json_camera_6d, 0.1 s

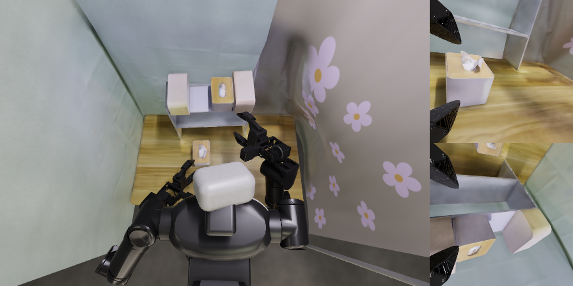R 88 -91 934, -59 -51 63, 7 -80 -59, 92. L -107 124 1183, 55 -57 61, 2 74 67, 92. Camera 1263, -1 -32 -95
{"right": {"position": [0.088, -0.091, 0.934], "rotation": [-0.806, 0.300, -0.510, 0.073, -0.805, -0.589], "gripper": 0.092}, "left": {"position": [-0.107, 0.124, 1.183], "rotation": [0.832, 0.359, -0.422, 0.023, 0.738, 0.674], "gripper": 0.092}}

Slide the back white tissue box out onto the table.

{"right": {"position": [0.070, -0.087, 0.929], "rotation": [-0.801, 0.388, -0.455, -0.022, -0.779, -0.627], "gripper": 0.092}, "left": {"position": [-0.106, 0.124, 1.183], "rotation": [0.832, 0.360, -0.422, 0.023, 0.738, 0.675], "gripper": 0.092}}
